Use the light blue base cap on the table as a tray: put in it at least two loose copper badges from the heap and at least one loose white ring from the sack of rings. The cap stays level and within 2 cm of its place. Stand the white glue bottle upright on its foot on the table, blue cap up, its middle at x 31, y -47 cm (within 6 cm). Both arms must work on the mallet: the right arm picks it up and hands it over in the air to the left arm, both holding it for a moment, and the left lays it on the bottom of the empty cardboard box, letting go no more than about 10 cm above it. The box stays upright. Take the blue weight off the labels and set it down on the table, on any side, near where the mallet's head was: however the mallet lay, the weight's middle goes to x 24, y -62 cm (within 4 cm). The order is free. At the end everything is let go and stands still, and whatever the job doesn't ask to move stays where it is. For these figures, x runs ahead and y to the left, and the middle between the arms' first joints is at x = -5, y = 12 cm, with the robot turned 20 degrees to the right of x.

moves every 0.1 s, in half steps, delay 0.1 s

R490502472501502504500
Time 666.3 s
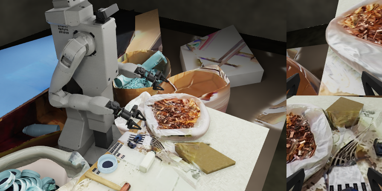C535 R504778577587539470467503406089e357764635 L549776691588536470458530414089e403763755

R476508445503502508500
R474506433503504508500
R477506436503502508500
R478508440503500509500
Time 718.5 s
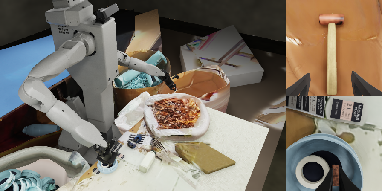C535 R457798515513594531593499463009e368678519 L576839778552583519534501406059e445760774

R499504498500500500513
R499504498498500501510
hold
hold
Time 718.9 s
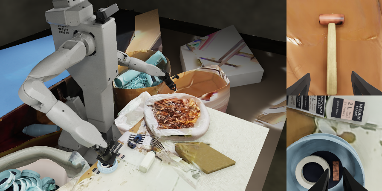C535 R457798515513594531593499463020e368678519 L576839778552583519534501406059e445760774

hold
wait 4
R500462500
R500426500
R517406511500498500507
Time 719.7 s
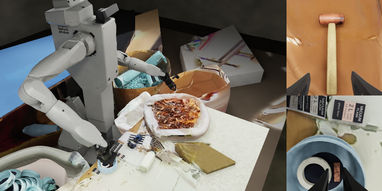C535 R456796517513594531593500463020e368676519 L576839778552583519534501406059e445760774

R537404514498494501507
R555438533499492498500
R558474553502492499500
R552494556503492501500
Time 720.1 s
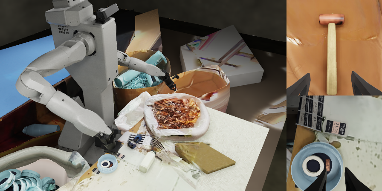C535 R464780519512595530594499466026e368669518 L576839778552583519534501406059e445760774

R554504561503492501500
R559502557502492499500
R567496555503492497500
R565496555503492497500
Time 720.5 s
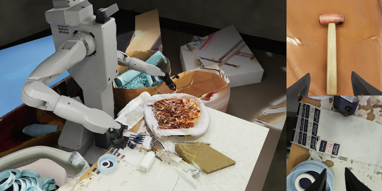C535 R474781530508595531596502471026e371683519 L576839778552583519534501406059e445760774

R565498555501492497500
R563498556502490499500
R565496557504490499500
R569494554503492497500
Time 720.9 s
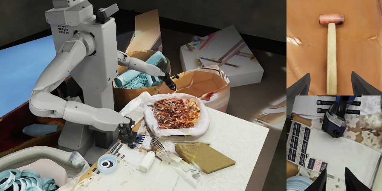C535 R485781540505595532597502478026e377699521 L576839778552583519534501406059e445760774

R565496551501492497500
R563496550502492499500e553574523
R564494553502492499500e558570526
R565496555502494499500
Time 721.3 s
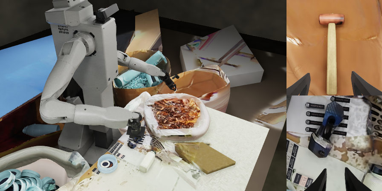C535 R496781550503595532599503483026e387713525 L576839778552583519534501406059e445760774

R562496554502492499500
R566494548501492497500
R566492548501492497500
R563494551502492499500
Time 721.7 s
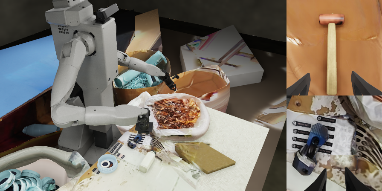C535 R507781560501595532599503489026e399723529 L576839778552583519534501406059e445760774

R563494551502492499500
R563494550500492500500e571512515
R563494550500492500500e573504514
R566488546499492498500
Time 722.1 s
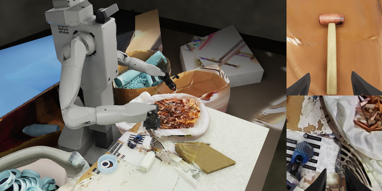C535 R518782570498594533600504495026e412729534 L576839778552583519534501406059e445760774

R569484543501492497500
R565490551502492499500
R562498554501492502500e576496521
R562496552500490500500e575488518
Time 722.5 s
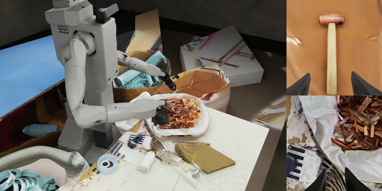C535 R530781579496594533600504500026e426730538 L576839778552583519534501406059e445760774

R564488547502490499500
R573480544501494497500
R565488549501492497500
R558496555500490500500e572484529
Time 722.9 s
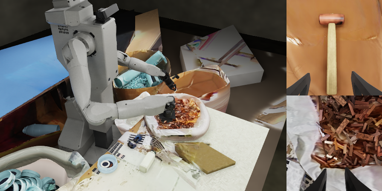C535 R542780588494594533600504505026e440730544 L576839778552583519534501406059e445760774

R558498553501490502500e574478528
R561492546500492500500
R550480526
R536488528502496499500
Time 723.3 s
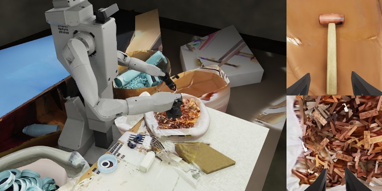C535 R552781598491594532599506511026e452728550 L576839778552583519534501406059e445760774

R530498525501494502500e539478513
R528504524e538474512
R529492521
R531480516501498497500
